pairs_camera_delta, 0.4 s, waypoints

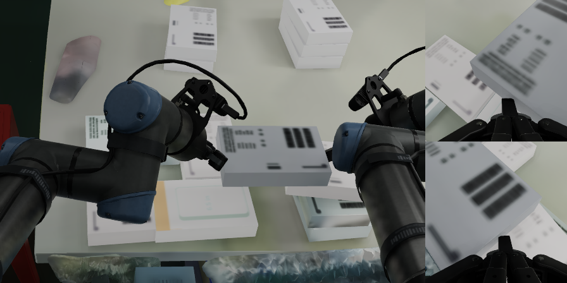R 224 26 1113, -56 32 76, 57 -52 64, 0. L 1 24 1081, 38 23 89, 72 53 -45, 0. Camera 924, 11 -72 -69

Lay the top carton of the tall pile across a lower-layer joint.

R: position x=-33 y=-2 z=-10 rotation rx=+0.6 ry=-0.8 rz=-0.6 | L: position x=-23 y=+0 z=-10 rotation rx=+0.7 ry=+0.2 rz=-0.2 grip=-1
